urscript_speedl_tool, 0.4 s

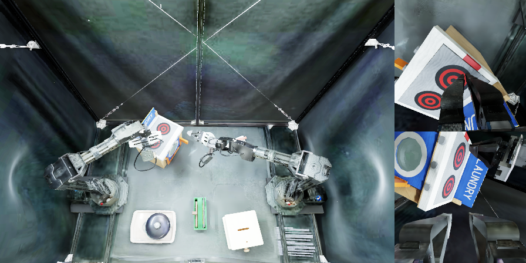R -20 961 460, -86 34 38, -43 -89 -17, 22. L -225 1028 425, 1 100 1, -96 1 -28, 0. Camera 1231, 1 90 44, 100 -1 0

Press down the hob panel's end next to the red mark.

speedl(in_tool([-0.089, -0.037, 0.024, -0.45, 0.21, -0.05]), a=5) # right
rq_move(177) # right
speedl(in_tool([0.002, 0.001, -0.004, 0.01, -0.01, 0.00]), a=5) # left
rq_move(255) # left
